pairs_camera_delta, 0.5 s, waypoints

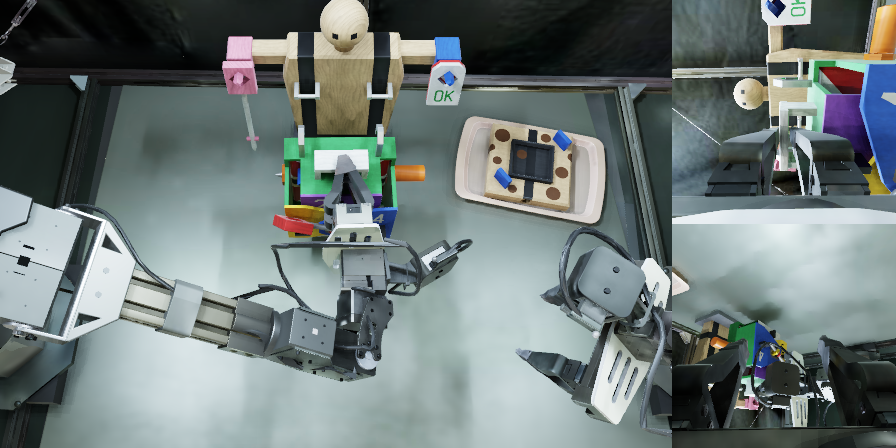R 210 107 615, -56 0 83, -51 79 -34, 60. L 9 -67 677, 0 -92 39, -2 39 92, 8. Camera 808, 0 -40 -92

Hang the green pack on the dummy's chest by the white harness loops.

R: position x=+0 y=+0 z=+1 rotation rx=+0.1 ry=+0.2 rz=+0.0 grip=+1 | L: position x=+2 y=-19 z=+5 rotation rx=+1.5 ry=+1.1 rz=+0.3 grip=-8
